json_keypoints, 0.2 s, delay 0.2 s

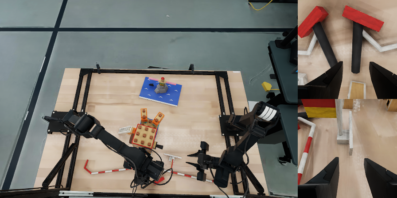R -193 -193 52, 18 82 -54, 98 -20 3, 28. L -237 34 71, -5 -12 -99, 17 98 -13, 32. Camera -307 13 1034, 42 1 -91, 2 -100 0
{"right": {"points": [-215.2, -291.4, 116.3, -216.7, -188.0, 50.9, -169.6, -197.5, 52.5]}, "left": {"points": [-232.0, 48.4, 190.3, -233.0, 59.0, 68.0, -242.0, 8.3, 74.7]}}

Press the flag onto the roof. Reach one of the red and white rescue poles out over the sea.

{"right": {"points": [-213.0, -288.2, 112.7, -214.7, -183.6, 49.2, -168.4, -192.9, 50.2]}, "left": {"points": [-230.1, 43.8, 183.1, -233.6, 56.6, 61.1, -242.4, 6.1, 66.9]}}
